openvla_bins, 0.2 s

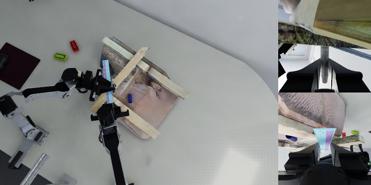R -134 57 1127, -10 -52 85, -99 14 -3, 29. L -118 -25 1106, 99 13 -4, 13 -84 53, 15. Camera 1290, -1 -30 -95

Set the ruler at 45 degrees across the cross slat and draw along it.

128 127 126 128 128 128 140 130 126 122 127 116 125 0
